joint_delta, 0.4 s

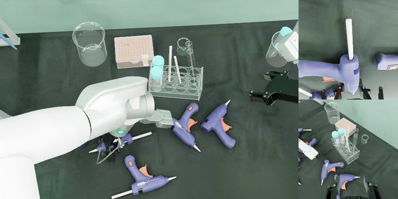R joints 75 72 -75 -105 75 39 17, 502 -184 249, 52 57 -64, 74 -67 0, 51. L joints -94 12 130 -73 -50 65 -41, 438 191 28, -4 34 -94, -95 -30 -7, 30. Camera 68 78 1071, 44 -1 -90, -2 -100 0

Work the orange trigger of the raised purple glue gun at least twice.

R500500500500500500500499 L506486522514462486529470
